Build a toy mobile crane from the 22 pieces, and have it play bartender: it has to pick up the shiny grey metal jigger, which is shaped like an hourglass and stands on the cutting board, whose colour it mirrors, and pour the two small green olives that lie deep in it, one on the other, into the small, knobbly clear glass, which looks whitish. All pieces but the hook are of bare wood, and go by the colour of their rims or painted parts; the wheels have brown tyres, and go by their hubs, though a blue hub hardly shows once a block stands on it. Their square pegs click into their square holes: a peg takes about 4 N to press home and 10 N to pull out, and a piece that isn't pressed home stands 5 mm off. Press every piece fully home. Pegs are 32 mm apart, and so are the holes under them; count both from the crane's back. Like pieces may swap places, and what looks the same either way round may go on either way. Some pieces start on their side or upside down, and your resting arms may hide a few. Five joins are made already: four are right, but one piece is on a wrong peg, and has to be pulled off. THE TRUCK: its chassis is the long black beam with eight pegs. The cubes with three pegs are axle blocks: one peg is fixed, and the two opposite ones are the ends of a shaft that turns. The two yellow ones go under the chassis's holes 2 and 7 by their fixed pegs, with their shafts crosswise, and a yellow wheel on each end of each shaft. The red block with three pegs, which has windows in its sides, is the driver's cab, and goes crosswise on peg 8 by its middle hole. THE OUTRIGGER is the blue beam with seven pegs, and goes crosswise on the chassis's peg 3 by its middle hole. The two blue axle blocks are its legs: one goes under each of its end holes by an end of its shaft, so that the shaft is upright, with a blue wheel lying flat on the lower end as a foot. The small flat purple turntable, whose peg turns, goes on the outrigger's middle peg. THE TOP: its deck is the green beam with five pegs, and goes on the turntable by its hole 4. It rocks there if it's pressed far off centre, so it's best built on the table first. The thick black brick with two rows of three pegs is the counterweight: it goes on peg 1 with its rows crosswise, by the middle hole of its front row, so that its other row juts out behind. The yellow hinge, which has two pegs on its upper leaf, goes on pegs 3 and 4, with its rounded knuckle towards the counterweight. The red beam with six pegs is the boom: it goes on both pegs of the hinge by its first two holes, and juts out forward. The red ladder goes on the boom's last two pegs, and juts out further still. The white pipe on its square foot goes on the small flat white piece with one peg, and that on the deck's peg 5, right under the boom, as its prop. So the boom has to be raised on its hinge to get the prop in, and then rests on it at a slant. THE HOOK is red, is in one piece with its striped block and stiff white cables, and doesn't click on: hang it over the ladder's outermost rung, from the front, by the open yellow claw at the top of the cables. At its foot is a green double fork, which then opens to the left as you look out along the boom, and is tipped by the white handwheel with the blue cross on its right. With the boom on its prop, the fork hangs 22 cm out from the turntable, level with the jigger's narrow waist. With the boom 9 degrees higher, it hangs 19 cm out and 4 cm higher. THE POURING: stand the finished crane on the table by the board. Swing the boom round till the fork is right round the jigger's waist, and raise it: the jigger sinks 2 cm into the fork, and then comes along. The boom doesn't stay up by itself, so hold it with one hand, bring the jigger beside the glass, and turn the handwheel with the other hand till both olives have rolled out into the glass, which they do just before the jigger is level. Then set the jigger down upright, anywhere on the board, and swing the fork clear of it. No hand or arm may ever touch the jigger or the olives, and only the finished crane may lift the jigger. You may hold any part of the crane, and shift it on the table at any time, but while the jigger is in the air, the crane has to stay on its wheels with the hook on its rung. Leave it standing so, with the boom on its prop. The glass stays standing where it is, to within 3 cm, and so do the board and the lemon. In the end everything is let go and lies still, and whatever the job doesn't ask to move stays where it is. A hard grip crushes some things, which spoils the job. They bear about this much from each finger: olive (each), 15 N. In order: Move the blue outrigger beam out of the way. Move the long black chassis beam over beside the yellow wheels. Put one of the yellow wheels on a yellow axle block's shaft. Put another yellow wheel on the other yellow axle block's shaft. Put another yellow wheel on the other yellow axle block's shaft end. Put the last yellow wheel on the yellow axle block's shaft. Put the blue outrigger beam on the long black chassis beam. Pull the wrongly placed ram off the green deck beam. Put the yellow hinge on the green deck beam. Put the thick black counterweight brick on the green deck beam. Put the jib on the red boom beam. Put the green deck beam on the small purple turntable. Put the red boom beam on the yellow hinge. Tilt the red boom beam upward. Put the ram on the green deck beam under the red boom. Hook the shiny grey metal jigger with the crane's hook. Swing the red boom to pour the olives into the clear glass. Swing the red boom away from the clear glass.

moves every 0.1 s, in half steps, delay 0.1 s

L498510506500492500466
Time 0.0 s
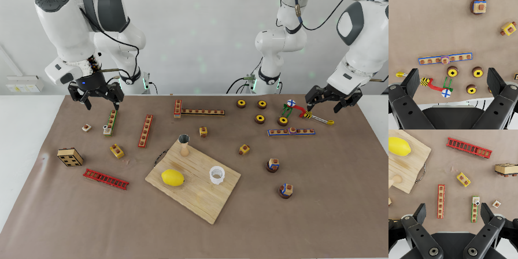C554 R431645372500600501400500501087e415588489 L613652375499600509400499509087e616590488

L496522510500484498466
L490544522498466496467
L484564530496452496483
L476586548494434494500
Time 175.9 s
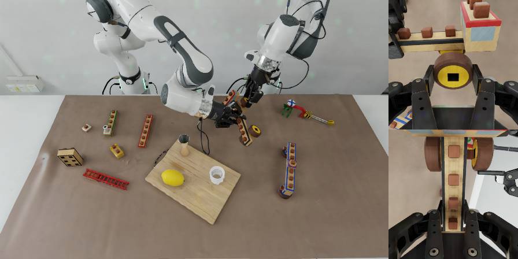C554 R556686394586551506549415518032e433600469 L561684414475595482496517598052e637591524

L498496498
L498496498
L498496498
L498496498
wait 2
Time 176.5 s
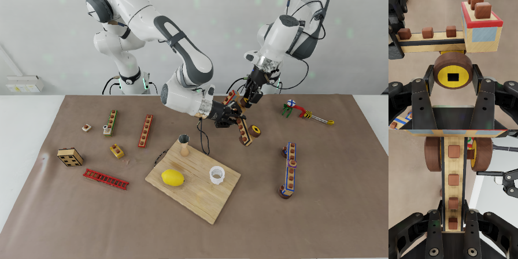C554 R556686394586551506549415518032e433600469 L560683414475595482496518598052e637591523

L500502500
hold
hold
L500502500
L498502500
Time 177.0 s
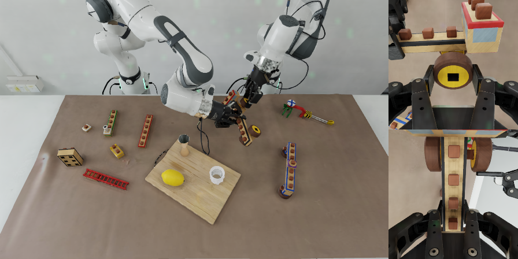C554 R556686394586551506549415518032e433600469 L560684414475595483496517598052e637591523

hold
L498502500
L498504500
L498504498
L496506498
L498504498
L498504498
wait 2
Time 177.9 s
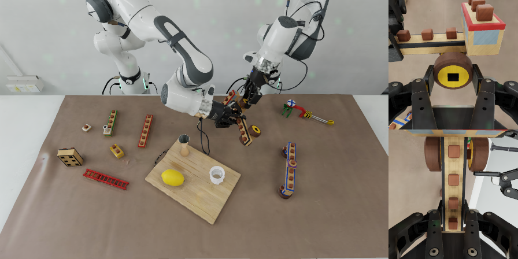C554 R556686394586551506549415518032e433599469 L560684414476595483496517599052e636591522

hold
R504492500 L500504502
R510484502500500498490 L498508504502500500490
R512478504 L498514506
R516474504500498496490 L496518506
R518470504 L494524508502500498490
R522466504 L492530508
R520466504 L492528508
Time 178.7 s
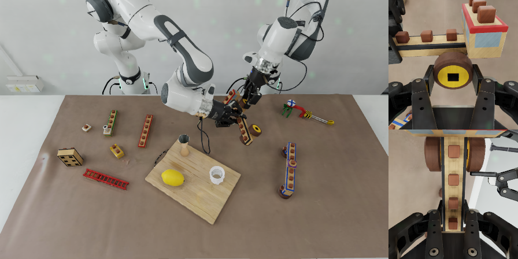C554 R556685394586551506549415519032e433599469 L559685414476596483496516599052e636591522

R520468502 L496526508
R522468504502500494490 L496524508
R522468504502500494490 L498524508
R516476502 L498518506
R512484502502500496490 L498514504
R508490500 L500512504
R508490500 L500510502
R504496500502500498490 L500508502
R502502498 L500504500500500500490
R498506498502502500490 L502502500
R496512498 L502500498
R496512498
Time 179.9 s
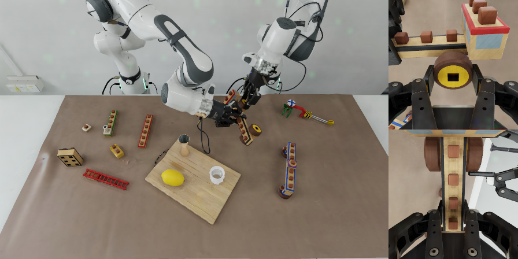C554 R556685394586551506549415519032e433599469 L559685414476595483496517599052e635590521

R496512498
R496512498
R496512498
R496512498
R496512496
R496510496 L502498498
R496508496 L504496498
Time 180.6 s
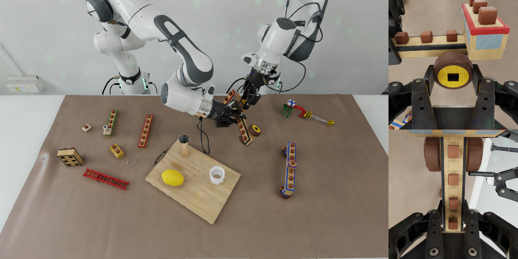C554 R556686394586551506550415518032e433599469 L559686414476596483496516599052e635590521

R498508496 L504496496
R498508496 L504496496
R498506496 L504496496
R498506496 L504496498
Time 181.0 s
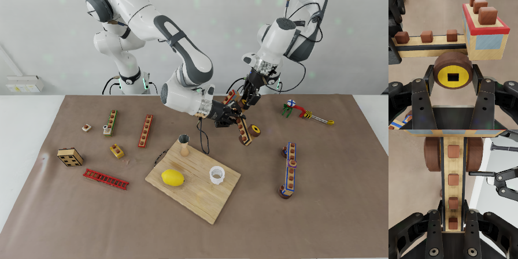C554 R555686394586551506549415517032e433599469 L559686414476596483496516599052e635590521

R498506496 L504496498
R498506496 L504496498
R498506496 L504496498
R498506496 L502496498
R498506496 L502496498498500500518
R498506496 L502496498498500500518
R498506496 L502496498498500500518
R500504498 L502498500498502500513
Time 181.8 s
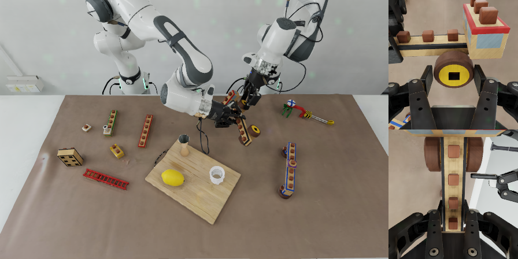C554 R554688394586551506550415519032e433599469 L559684413475595482495517598069e635590521

R506492500 L502506508
R510482502 L502510510
R512478502 L502510510
R512478502 L502510510
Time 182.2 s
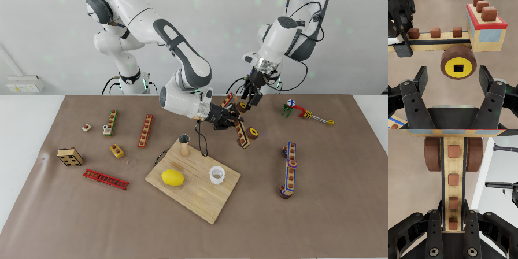C554 R554689393586551506550415519032e433600468 L559684412475595482495517598070e635590521

R508484504 L502508510
R504490504 L502506508
R500496504 L500502504
R496498502 L504482506
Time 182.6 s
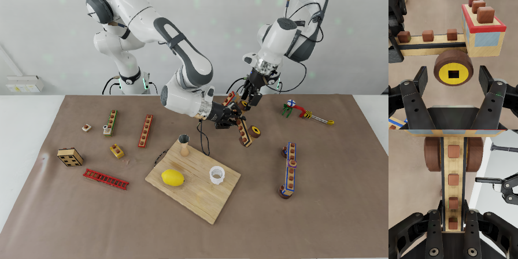C554 R556687393586551506549415518032e433600468 L559686414476596483496516599070e635590521

R496498502 L506466508
R496498502 L528446490504494498500
R496500502 L550430472508488496500
R496502504 L583436431514478492500
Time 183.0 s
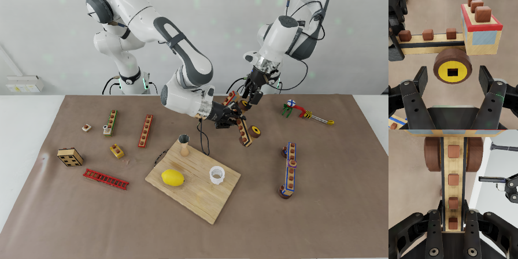C554 R556686393586551506549415518032e433600468 L562681413476596484496516599070e636591522

R496504504 L603450395518470488500
R496504504 L615474365520466484500
R496504504 L613496345522464480500
R496504504 L605512337522464476500
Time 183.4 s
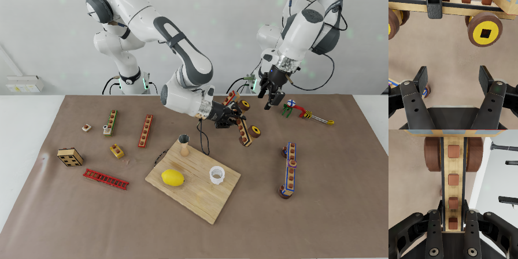C554 R555686393586551506549415518032e433600469 L579673400481597487481509598070e632590517

R498502502 L599518335522466474500
L587516347522470476500
L577512361520472480500
L561508382516476484500
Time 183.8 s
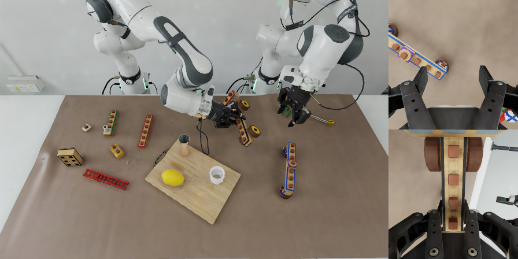C554 R555686394586551506549415518032e433600469 L596675379494600493467504594070e622588501

L547506400514478488500
L531504424512482494500
L518504440510486496500
L504504460508490500500
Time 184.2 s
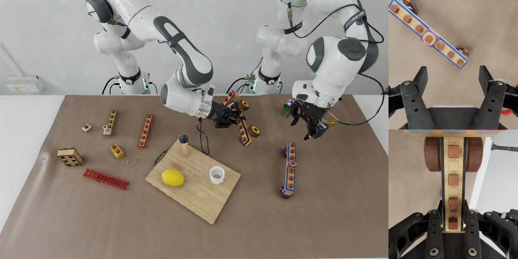C554 R555686394586551506549415518032e433600469 L604675368501600497459503591070e614590489

L496504474506494502500
L490504482506496502500
L488504488506496504500
L488504488504496504500
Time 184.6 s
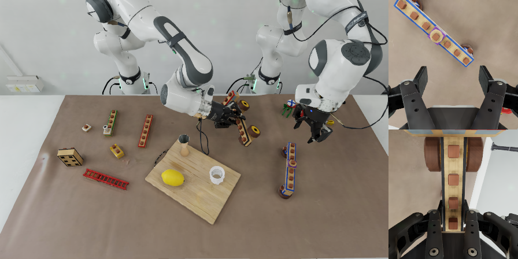C554 R555686394586551506550415518032e433600469 L605675366502600498458503591070e613591486

L488506488504496504500
L492508488
L496506490
L498504492
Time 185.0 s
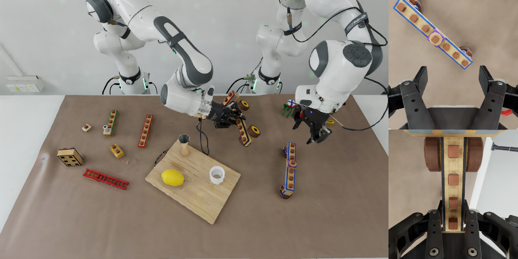C554 R555687394586551506550415518032e433600469 L603676365500600499457501590070e612591484

hold
hold
L500496504
L500498506
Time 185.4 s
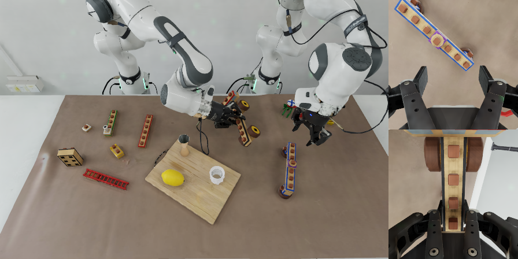C554 R555687394586551506550415518032e433600469 L603676364500600500456501590070e611592483

L500498506
L500498506
L500498506
L500498506
L500498506
L500498506
L500498506
L500498506
L500500506
L500500506
L500502504
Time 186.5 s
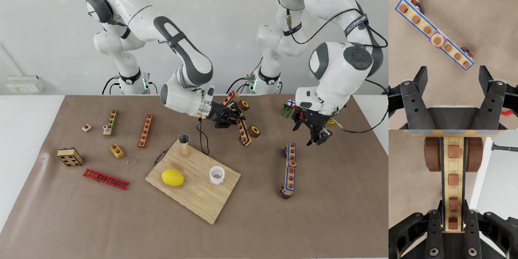C554 R555687394586551506550415518032e433600469 L603676365500600499457501590070e611592483

hold
hold
R500502502490494502490
R500504504478486504490
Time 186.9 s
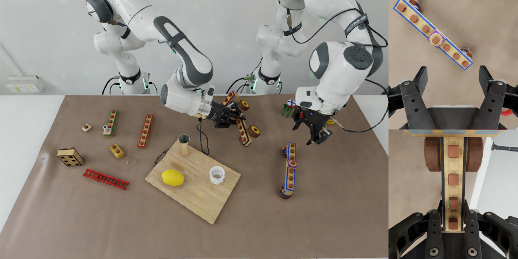C554 R555687394585552506550415519032e433600469 L603676365500600500457500590070e611592483

R498506508456472506490
R498508510436460508490
R496512512418446509490
R494514514408438511490
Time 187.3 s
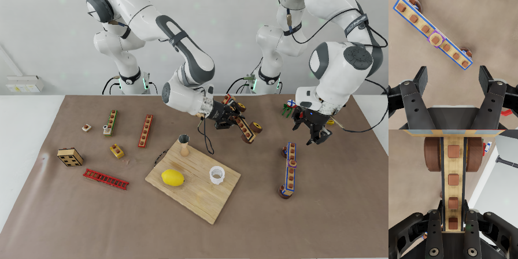C554 R555688395582557507547426549032e433599469 L603676365500600500457500590070e611592483

R492516516404430511490
R492516516402426513490
R490518518404424513490
R488518518406422513490
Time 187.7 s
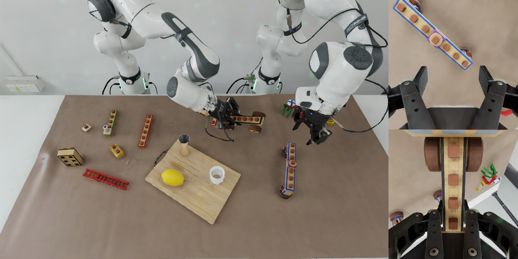C554 R555691398575565507523464590032e434599470 L603676365500600500457500590070e611592483

R486518520410418513490
R484520522412414513490
R484520522414410511490
R484520520416408511490
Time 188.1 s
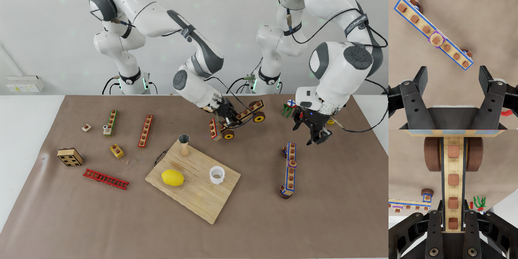C554 R554694400567574507481508598032e435599471 L603676365500600499457501590070e611592483

R486520522418406511490
R486518522422404513490
R488518524424402511490
R488516526428400511490
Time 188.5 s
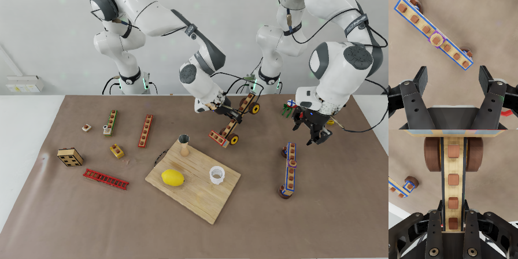C554 R552697402558581506437540566032e436599472 L603676365500600499457501590070e611592483

R488516526432396511490
R488516528436394514490
R490516530440390514490
R492516528444388514490
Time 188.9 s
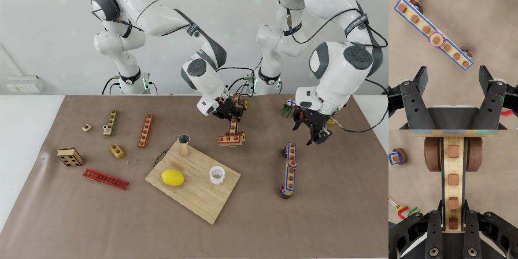C554 R550700405548587505413548509032e436599472 L603676365500600499457501590070e611592483

R494514526448386512490
R498512524450386512490
R500512522454384512490
R502514520458382512490
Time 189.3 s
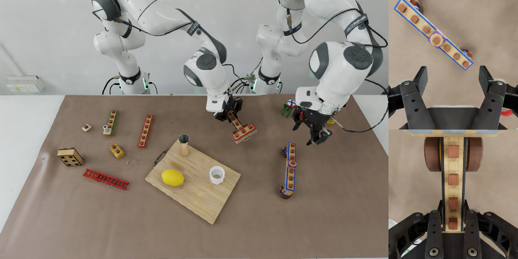C554 R548702408537593505422534447032e437599472 L603676365500600499457501590070e611592483

R504516520464380512490
R506518518468380512490
R510522516472380510490
R512524514476378510490
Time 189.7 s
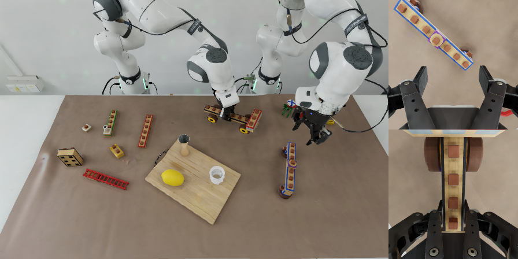C554 R546703411525597504465512407032e437599472 L603676365500600499457501590070e611592483

R512526514480376510490
R512526514484376512490
R512524514488376512490
R512522514492376512490
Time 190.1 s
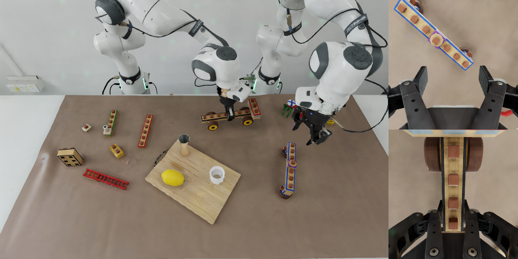C554 R545706414512599503527500404032e439601470 L603676365500600499457501590070e611592483

R512524514496386510490
R512528512500394508490
R512540510504414506490
R512552510506428504490
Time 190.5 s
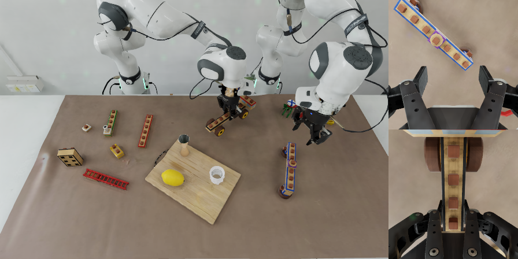C554 R545709416502600502572500431032e441604466 L603676365500600499457501590070e611592483

R514554506508452500490
R514552506508472498490
R516540504508484496490
R518530504506488494490
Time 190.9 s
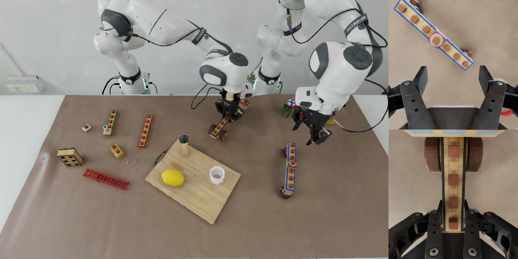C554 R544716417499600503582503443032e442607463 L603676365500600499457501590070e611592483

R520518502506490494490
R518512502506490494490
R518510502506490494490
R518508502506490494490
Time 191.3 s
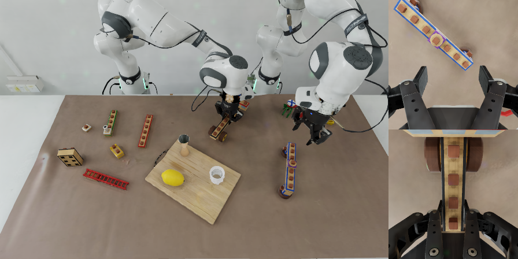C554 R545717416499600503582503444032e443608462 L603676365500600499457501590070e611592483

R518510504506490494490
R518510504506490494490
R516510504506492494490
R512506502504496496490
R506504500
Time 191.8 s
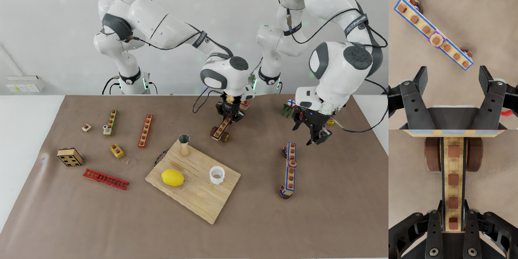C554 R546718417501600505585502447032e443609461 L603676365500600499457501590070e611592483

hold
hold
hold
hold
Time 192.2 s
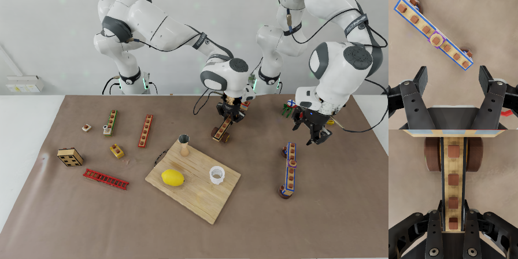C554 R547718417502600506585502447032e443610460 L603676365500600499457501590070e611592483

R498500502500500500518 L500508496502492498484
R498500502500500500518 L500514492506486498484
R498484500500500500518 L498530484510468496484
R498468498500500500513 L498540474514456494500
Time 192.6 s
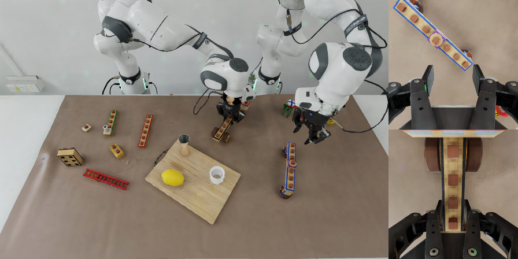C554 R547718417502600506585501447049e442610460 L603677365500600500453500588054e610592481

R490436496 L498554460518438490500
R480410496500504502500 L496564450522426488500
R464372498502506504500 L496570442524422486500
R452344504504510504500 L496572440524422484500
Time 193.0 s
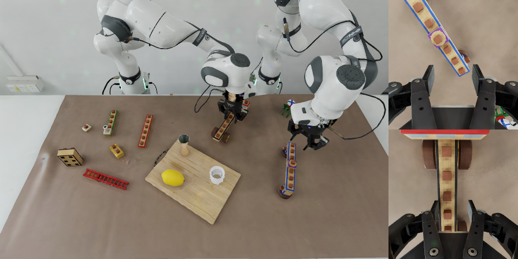C554 R548709414504600505584499446050e441607462 L603686361504599510427497568053e605597472

R438326508504514504500 L498568442522428484500
R428320509504518504500 L498562448518434484500
R398340507502526506500 L498556460514448486500
R372364505504534506500 L498550472512458490500
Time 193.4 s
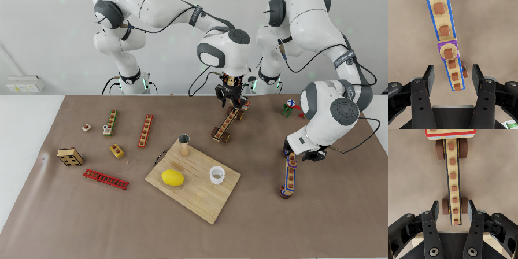C554 R541683412503600504579500439050e435599471 L603698355508598520409499541053e599607459

R342408501504544506500 L498540486508472494500
R320444499502552506500 L500530494506482498500
R304478497502558506500 L498514498504488502500
R296494498500562506500 L498502498502492502500
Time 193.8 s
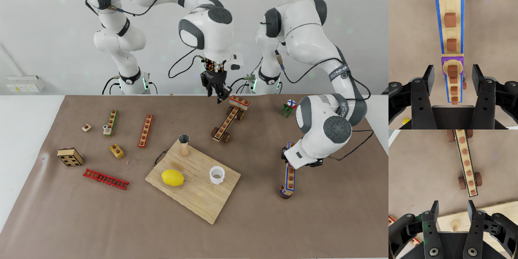C554 R519670408502600506564503423050e428592485 L603705354510597524406502533053e597611454

R296498500498562504500 L498498496502492504500
R302496501496564504500 L496498496502492504500
R308494501496564502500 L496498496502492504500
R314492501496566500500 L496498496502492502500
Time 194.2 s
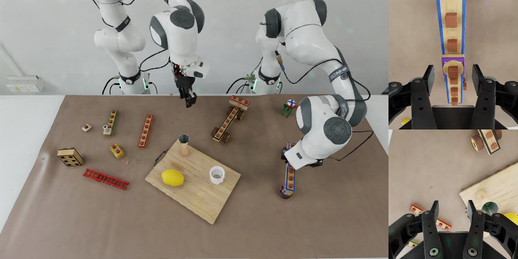C554 R489671403498600506539506408050e425588500 L603705354509597524405501532053e597612454

R318492501496566496500 L498498498502494502500
R322492499494566496500
R326492499494566494500
R330492499494566494500
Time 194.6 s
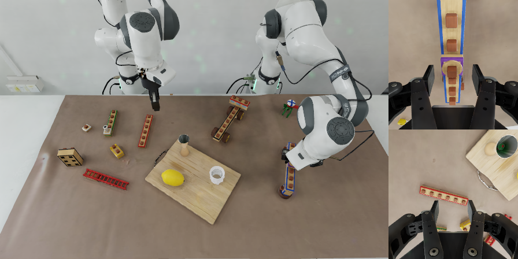C554 R460671399497600505509505401050e423587509 L603704354508597525405500530053e597612454

R332492499494566494500
R334492497494566494500
R340494497492562494500
R346496495492560496500
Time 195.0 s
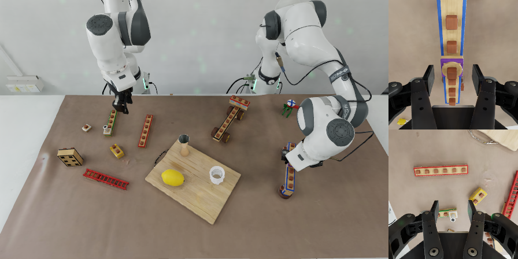C554 R433671396499600505477504403050e422587512 L603704354508597525404500530053e597613453

R364502497492554498500
R378506499494548500500
R402510501494540500500
R418514501496534500500
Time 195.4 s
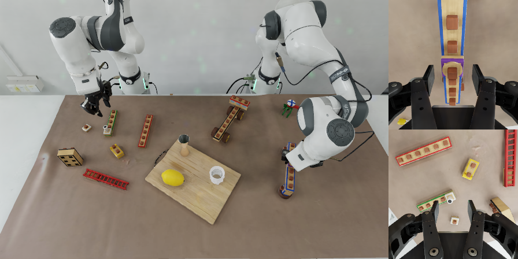C554 R413673394500600503455502411050e421587512 L603704353508597525404500530053e597613453

R440514502496526500500
R456514500498520498500
R474510500498514498500
R486504500498510498500
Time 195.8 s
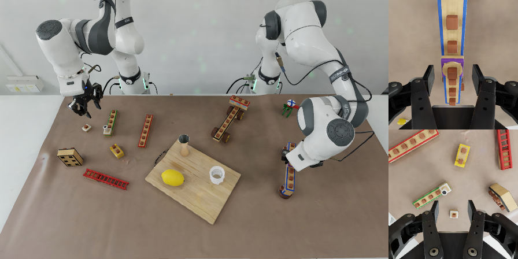C554 R405675394500600502447502415050e420586511 L603704353508597525404500530053e597613453

R492502502498508498500
R494498502498508498500
R494498504498506500500
R496498504
